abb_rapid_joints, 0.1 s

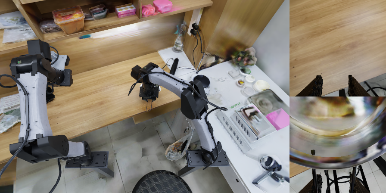R joints 45 129 114 -78 4 50, 310 -20 84, 1 -8 -100, -10 -99 8, 31. L joints 13 77 98 -83 6 10, 277 356 306, 46 1 -89, 1 -100 0, 29. Camera -162 17 857, 54 -1 -84, -1 -100 0
T_ROB_R: MoveAbsJ [44.6,128.5,114.4,-78.4,4.2,50.2], vmax, fine, tool0;
T_ROB_R: g_MoveTo 31.0;
T_ROB_L: MoveAbsJ [12.6,77.0,97.8,-83.3,5.8,10.2], vmax, fine, tool0;
T_ROB_L: g_MoveTo 29.5;

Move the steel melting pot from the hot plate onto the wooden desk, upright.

T_ROB_R: MoveAbsJ [44.7,129.4,110.3,-67.7,4.3,49.8], vmax, fine, tool0;
T_ROB_R: g_MoveTo 0.0;
T_ROB_L: g_MoveTo 29.9;
